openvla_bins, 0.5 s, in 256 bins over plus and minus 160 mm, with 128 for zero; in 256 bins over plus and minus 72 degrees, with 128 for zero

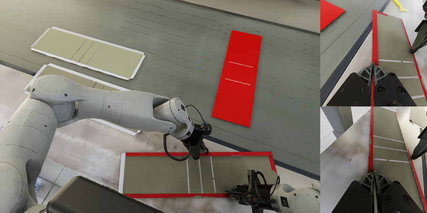R 232 295 702, -57 23 79, -1 -96 27, 0. L 173 168 774, 58 56 60, 1 72 -69, 0. Camera 771, 0 -49 -87

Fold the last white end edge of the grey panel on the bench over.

127 127 129 128 128 128 0 127 123 118 128 128 128 0
